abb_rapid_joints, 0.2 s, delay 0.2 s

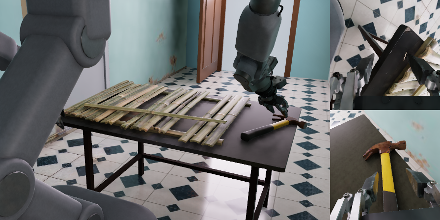R joints -43 21 -35 81 99 11 27, 465 -557 66, 65 -30 -70, -43 -90 -1, 54. L joints 110 -74 -18 -109 -129 -30 -14, 172 226 -4, 50 6 -86, 73 50 46, 60. Camera -796 -673 483, 86 40 -32, 43 -90 1
T_ROB_R: MoveAbsJ [-43.5,20.7,-35.4,81.2,99.1,10.7,26.8], vmax, fine, tool0;
T_ROB_R: g_MoveTo 53.9;
T_ROB_L: MoveAbsJ [110.4,-73.6,-17.8,-108.7,-128.7,-29.6,-13.8], vmax, fine, tool0;
T_ROB_L: g_MoveTo 60.2;

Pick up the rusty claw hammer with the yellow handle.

T_ROB_R: MoveAbsJ [-41.0,26.6,-35.4,73.1,97.4,8.5,25.2], vmax, fine, tool0;
T_ROB_R: g_MoveTo 50.2;
T_ROB_L: MoveAbsJ [111.0,-73.9,-17.5,-108.4,-128.7,-29.2,-13.0], vmax, fine, tool0;
T_ROB_L: g_MoveTo 60.1;
